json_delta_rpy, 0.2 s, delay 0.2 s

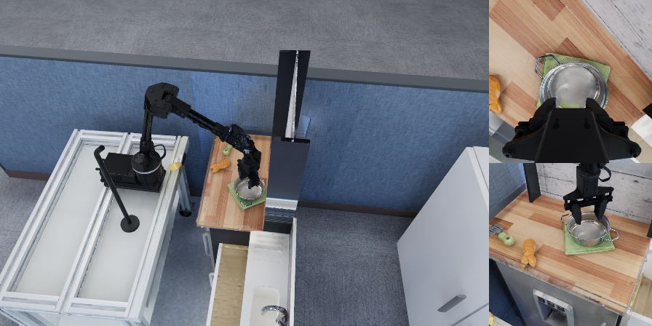R 329 -9 74, -1 1 -100, 70 -71 -2, 37. Camera 404 -693 1028, -8 62 -78, 99 13 0

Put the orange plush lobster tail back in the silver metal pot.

{"arm": {"position": {"x": -22.2, "y": 19.2, "z": -0.8}, "rotation": {"roll": 0.0, "pitch": 0.0, "yaw": -1.4}, "grip": 0.78}}
